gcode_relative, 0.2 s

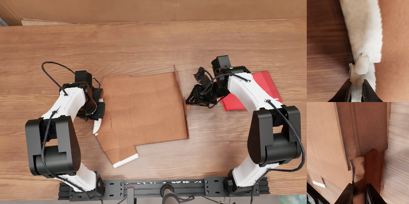R 317 -111 82, -6 60 -80, 4 -80 -61, 12. L 285 272 23, -6 -1 -100, -10 -99 1, 12. Camera 35 36 906, 33 0 -94, -2 -100 0

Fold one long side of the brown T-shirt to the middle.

T1 G91 G1 X0.2 Y0.3 Z-15.5 A1.9 B0.1 C0.1 S0.0
T2 G91 G1 X-4.8 Y19.8 Z-3.0 A0.2 B0.2 C0.4 S0.0
